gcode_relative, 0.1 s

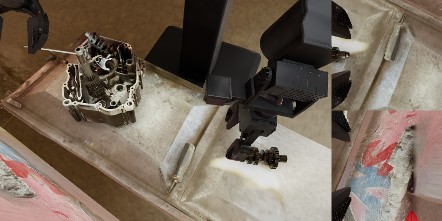R 371 -330 239, 77 22 -60, 29 -96 1, 82. L 301 228 119, 6 -18 -98, -95 -31 0, 59. Camera 579 182 653, -46 -22 -86, -42 91 0

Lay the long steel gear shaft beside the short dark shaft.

T2 G91 G1 X-2.0 Y-23.6 Z10.4 A-4.0 B-1.3 C-0.1 S60.3
